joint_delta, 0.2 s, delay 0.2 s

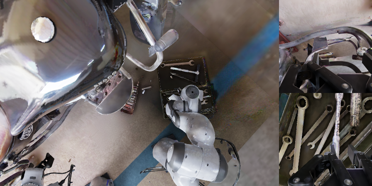R joints -58 -3 11 -164 -17 162 48, 246 -532 38, -4 -10 -99, 99 15 -6, 33. L joints 4 -62 8 -160 3 126 6, 348 323 367, 47 1 -88, -2 100 0, 89. Camera 314 -201 1399, 8 -6 -100, -50 -87 1

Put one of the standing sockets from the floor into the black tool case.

R573430539478534495477508 L500500500500500500500501
